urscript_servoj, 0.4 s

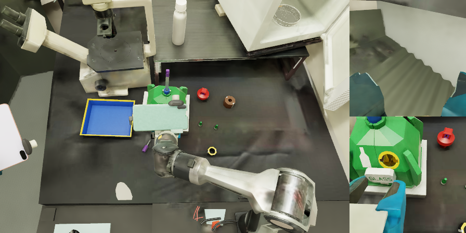R joints 62 94 -66 -52 57 -128, 349 -38 104, 69 -12 -71, -16 -99 1, 43. L joints 33 69 -67 4 58 -116, 299 474 169, 48 30 -82, -84 -12 -54, 25. Camera -2 10 846, 45 -10 -89, -12 -99 5
servoj([1.0789, 1.6471, -1.1474, -0.9001, 1.0019, -2.2396]) # right
rq_move(172) # right
servoj([0.5699, 1.1982, -1.1771, 0.0630, 1.0040, -2.0278]) # left
rq_move(207) # left

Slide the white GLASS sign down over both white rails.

servoj([1.0775, 1.6576, -1.1402, -0.9097, 0.9887, -2.2235]) # right
rq_move(185) # right
servoj([0.5696, 1.1982, -1.1771, 0.0630, 1.0032, -2.0281]) # left
rq_move(206) # left
